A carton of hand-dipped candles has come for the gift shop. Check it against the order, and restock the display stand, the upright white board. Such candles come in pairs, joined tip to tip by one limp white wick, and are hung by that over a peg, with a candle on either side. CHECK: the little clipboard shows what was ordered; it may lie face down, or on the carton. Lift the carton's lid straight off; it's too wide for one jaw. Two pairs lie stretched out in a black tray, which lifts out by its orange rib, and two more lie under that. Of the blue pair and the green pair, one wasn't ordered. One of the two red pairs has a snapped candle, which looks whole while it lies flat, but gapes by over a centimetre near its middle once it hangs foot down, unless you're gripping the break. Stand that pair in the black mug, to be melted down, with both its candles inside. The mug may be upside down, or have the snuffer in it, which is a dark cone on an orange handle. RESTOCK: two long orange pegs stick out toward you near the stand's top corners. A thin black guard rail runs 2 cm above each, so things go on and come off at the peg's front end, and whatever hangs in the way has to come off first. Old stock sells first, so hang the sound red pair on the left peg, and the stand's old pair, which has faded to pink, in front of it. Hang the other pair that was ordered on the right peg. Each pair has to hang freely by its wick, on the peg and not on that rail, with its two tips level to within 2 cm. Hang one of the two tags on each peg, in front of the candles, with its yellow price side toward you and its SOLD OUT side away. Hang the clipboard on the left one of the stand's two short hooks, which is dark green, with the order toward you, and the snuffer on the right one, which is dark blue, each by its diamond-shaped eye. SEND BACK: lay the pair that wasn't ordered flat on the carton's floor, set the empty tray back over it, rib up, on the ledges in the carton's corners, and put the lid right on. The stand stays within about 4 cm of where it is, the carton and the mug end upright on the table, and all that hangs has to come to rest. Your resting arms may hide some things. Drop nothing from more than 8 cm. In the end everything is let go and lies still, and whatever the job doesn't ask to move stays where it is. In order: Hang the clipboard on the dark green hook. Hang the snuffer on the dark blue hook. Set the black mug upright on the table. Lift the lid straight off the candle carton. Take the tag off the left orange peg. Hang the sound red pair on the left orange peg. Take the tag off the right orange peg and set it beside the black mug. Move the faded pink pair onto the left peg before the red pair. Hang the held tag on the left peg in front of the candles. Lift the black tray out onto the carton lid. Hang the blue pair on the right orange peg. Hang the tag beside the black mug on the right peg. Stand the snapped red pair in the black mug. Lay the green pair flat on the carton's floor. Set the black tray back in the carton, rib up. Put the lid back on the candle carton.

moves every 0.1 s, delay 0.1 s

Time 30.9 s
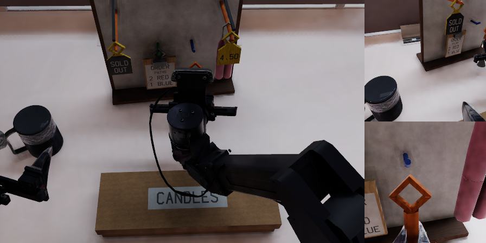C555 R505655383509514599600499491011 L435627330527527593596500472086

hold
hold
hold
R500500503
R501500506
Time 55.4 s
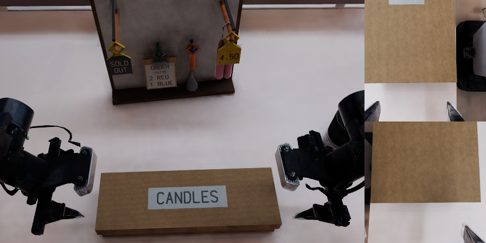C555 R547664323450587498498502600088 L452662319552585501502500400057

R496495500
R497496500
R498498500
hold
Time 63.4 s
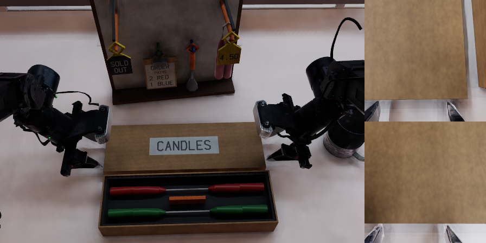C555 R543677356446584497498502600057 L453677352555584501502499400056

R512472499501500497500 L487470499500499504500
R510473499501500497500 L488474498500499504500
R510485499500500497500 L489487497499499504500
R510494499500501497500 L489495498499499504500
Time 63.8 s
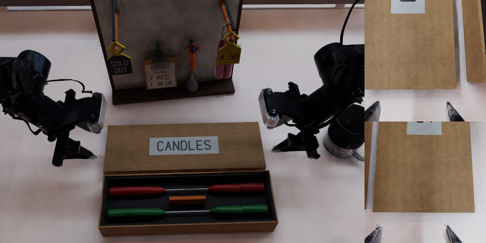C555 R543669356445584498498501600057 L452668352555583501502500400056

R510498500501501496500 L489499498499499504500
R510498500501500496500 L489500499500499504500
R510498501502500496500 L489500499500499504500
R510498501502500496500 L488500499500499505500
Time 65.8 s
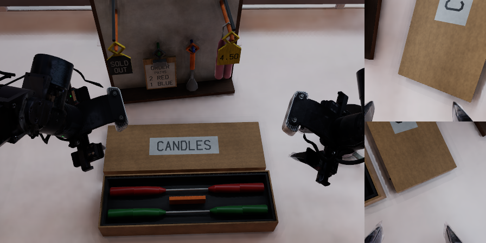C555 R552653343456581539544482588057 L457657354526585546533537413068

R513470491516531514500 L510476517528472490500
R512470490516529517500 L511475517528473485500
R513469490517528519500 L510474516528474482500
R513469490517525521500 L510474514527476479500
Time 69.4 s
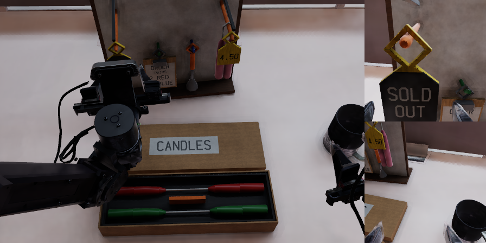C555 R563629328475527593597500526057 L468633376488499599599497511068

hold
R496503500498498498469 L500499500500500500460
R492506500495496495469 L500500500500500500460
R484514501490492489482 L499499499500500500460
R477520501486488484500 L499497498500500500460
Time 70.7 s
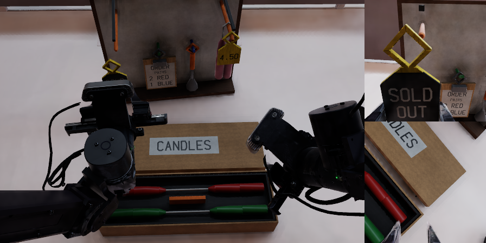C555 R536649332468581549559477577026 L466631362491500600600497509043

R473526495484472479500 L463492464500510501490
R474526494484471479500 L460493460500511502490
R478523493485473482500 L459496457499512502490
R482520493486476484500 L460498456498513503490
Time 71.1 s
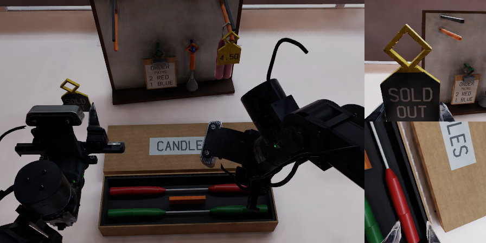C555 R523659333478595522523483596026 L451627347502498600600497498043

R490513493490482488500 L465500461498512503490
R494508492492487492500 L471504466497511503490
R500503493495493495500 L482507476496509503490
R502501494497497497500 L489508484496507502490
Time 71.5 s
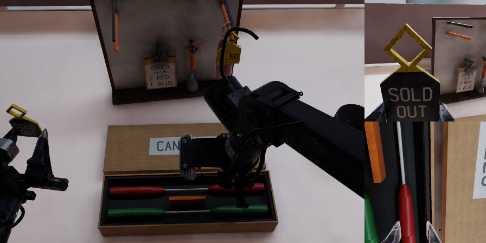C555 R517664333487599509501491600026 L436624333514497599599499486043

R503500494497499498500 L496508492496504501490
R503500495 L500507497497502501490
R503500495 L501505499
R503500495 L501504500
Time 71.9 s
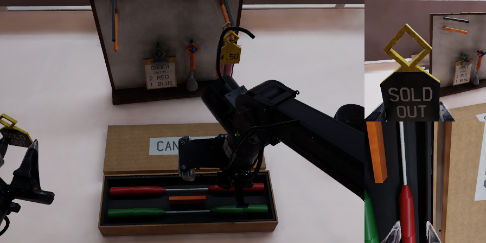C555 R517664332488599508500492600026 L434625330519500598598499481043

R502500496 L500503500
R501500498 L500503500
L500502500
hold
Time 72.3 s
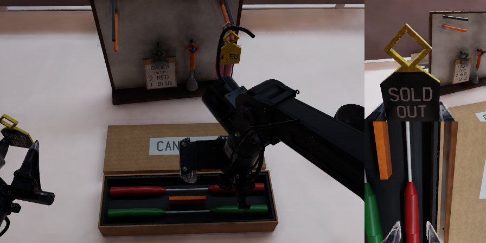C555 R518664331489599506499493600026 L434625330519500598598500481043

hold
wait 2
R500503500
R500507499
R500515499500499500500
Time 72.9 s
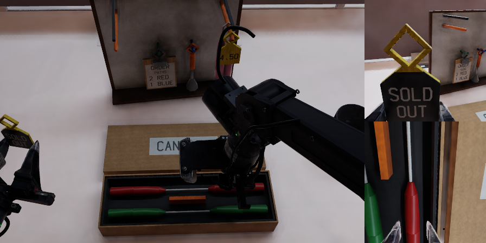C555 R518665331489599506499494600026 L434625330519501598598500481043

R499520499
R499520500
R498518501
R498512502
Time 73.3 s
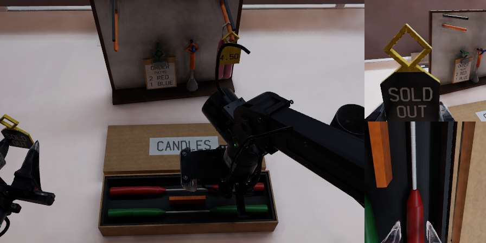C555 R518671330490599505498495600026 L434625330519501598598500481043

R499508502
R499504501
R499502501
hold
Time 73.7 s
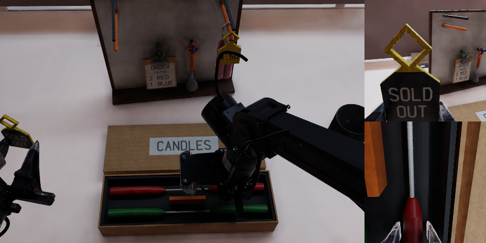C555 R518674331489599506498494600026 L434625330519501598598500481043

hold
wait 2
R500501500501499501474
R500501500501499501474
R500500500500500500484
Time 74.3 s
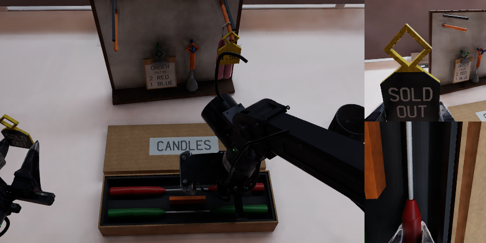C555 R518674331489599506498494600017 L434626330519501598598500481043

R500500500500500500484
R500500500500500500484
R500495500
R501491499499500499490
R501482499
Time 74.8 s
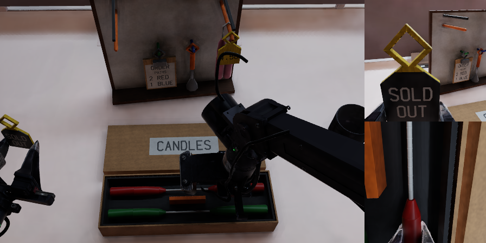C555 R518674331489599506498494600017 L434626330519501598598500481043

R501476499
R500469498502500500490
R499464498504500500490
R497456499509500499490
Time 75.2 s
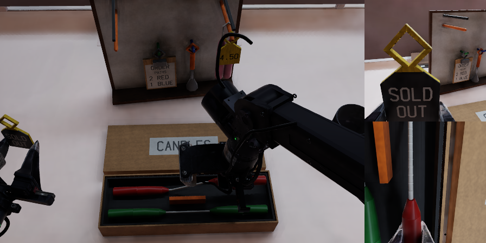C555 R517665331488599507497493600017 L434626330519501598598500481043

R497453499512501498490
R493449499519501499490
R490448500524502499490
R482448502529502499490
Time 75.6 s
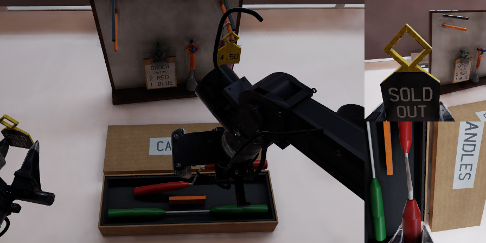C555 R514647330489596524496475597017 L434626330519501598598500481043

R477450504532502499490
R471457505532503500490
R468462505531503500490
R466469505528503501490
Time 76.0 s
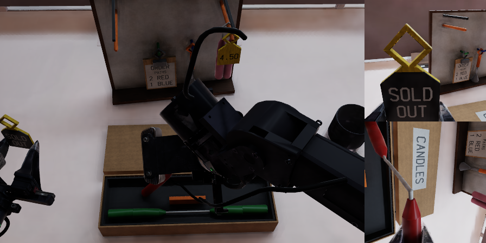C555 R504630329489581557494442581017 L434626330519501598598500481043

R466473506526503501490
R474473506521504501490
R481470505516503501490
R491461505510503502490
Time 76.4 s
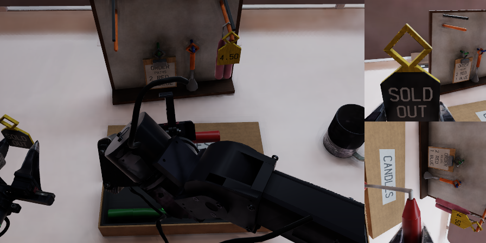C555 R491622329489563577493423563017 L434626330519501598598500481043

R497456505506503502490
R504466504503503502490
R506479503502503503490
R507491505500503507490
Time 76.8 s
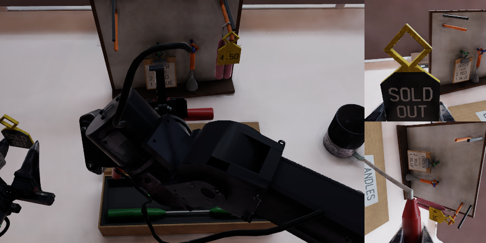C555 R489609330487558580497419559017 L434626330519501598598500481043

R507496507500503512490
R509497510500503518490
R508496512501503522490
R509496514501502527490
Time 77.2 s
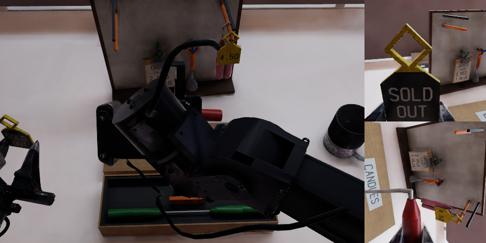C555 R492611332483560579505421561017 L434626330519501598598500481043

R509496516501501531490
R511495519502500535490
R512495521504500538490
R513494522506497538490
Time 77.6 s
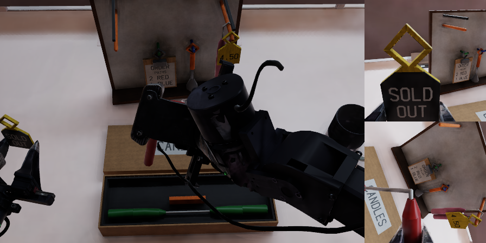C555 R499614337466553577531429563017 L434626330519501598598500481043

R514492522508495538490
R513489521510494535490
R512487520512493533490
R511487517512492529490
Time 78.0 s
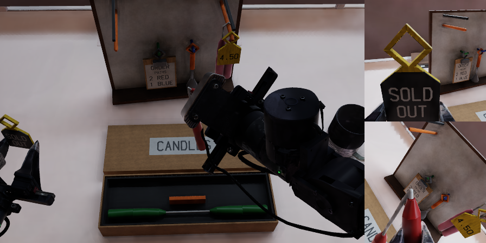C555 R507619346443528578558447562017 L434626330519501598598500481043

R511487515512493525490
R509487511511493520490
R508487509510494517490
R506488507509496512490
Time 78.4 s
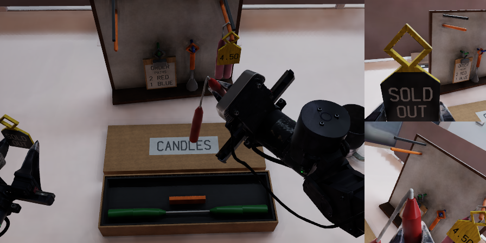C555 R511620351434506574566457562017 L434626330519501598598500481043

R505489505507497509490
R503490502505498506490
R501491500504500504490
R500492500503501502490
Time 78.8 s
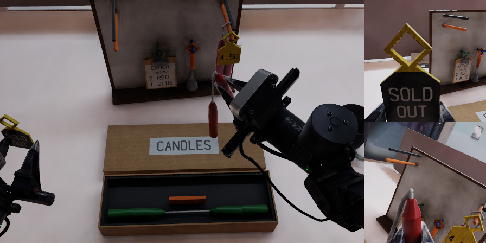C555 R513619353430494571567460563016 L434626330519501598598500481043

R501493500
R501494501
R501494501
R501494501
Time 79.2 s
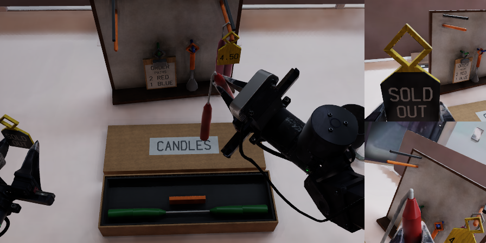C555 R513619353430493571567460562016 L434626330519501598598500481043

R501496501
R500497500
R500498500
hold
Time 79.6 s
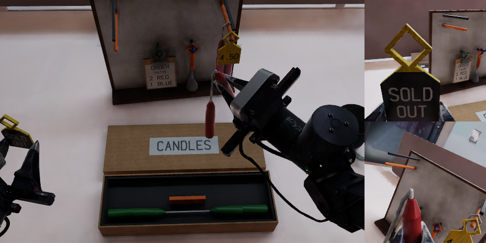C555 R513618353430492571568460562016 L434626330519501598598500481043

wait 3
R497499501501501498490
R494500501503502496490
R488501501505504493490
R485503502506505490490
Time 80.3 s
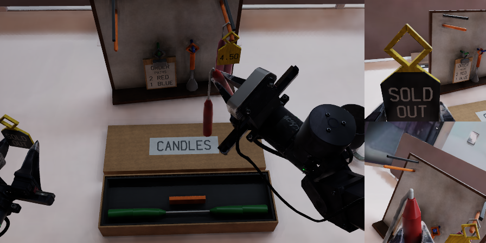C555 R512617353431491572568458560016 L434626330519501598598500481043

R479504505509507485490
R476505506510509482490
R470505507512511477490
R467504508514512474490
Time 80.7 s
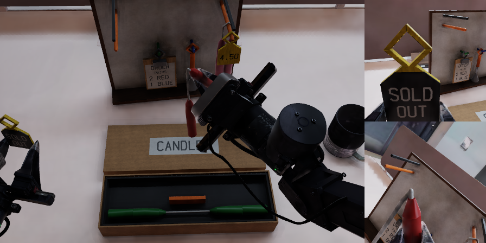C555 R503615354436492577564439547016 L434626330519501598598500481043

R465505509515513471490
R464505510515513469490
R467505513513512471490
R471505515512511473490
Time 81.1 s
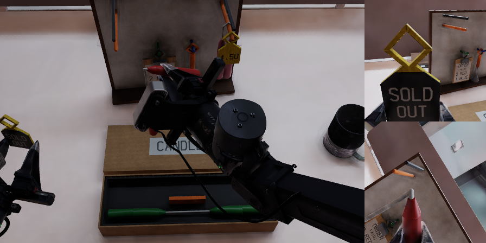C555 R490615356445496584547416527016 L434626330519501598598500481043

R477505516509509477490
R479505515507508480490
R484505514505506484490
R487505513504504487490
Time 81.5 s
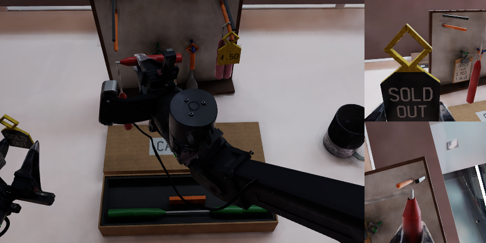C555 R478615363456498590522403509016 L434626330519501598598500481043

R492505512502502492490
R495504511501501495490
R498504508
R499504506
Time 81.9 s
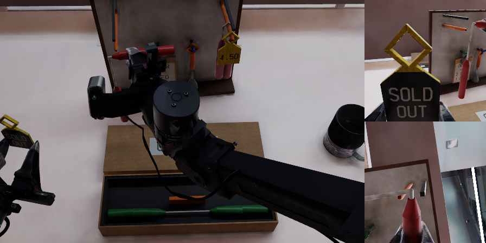C555 R475615367458499591514401505016 L434626330519501598598500481043

R499504504
R499503502
R499503501
R499503500
